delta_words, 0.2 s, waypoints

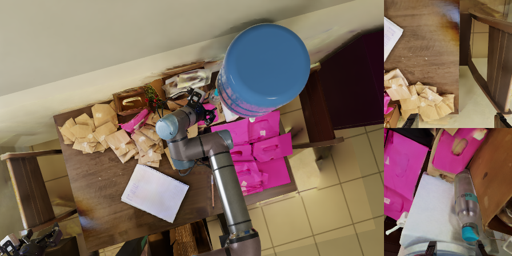R 65 1247 185, 52 77 37, -59 0 81, 48. L -536 1119 -276, -13 88 45, -97 -2 -24, 88. Camera 1534, -1 100 7, 100 1 0

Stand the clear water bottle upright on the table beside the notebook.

R right 10 down 18 away 27 cw 1 close 1
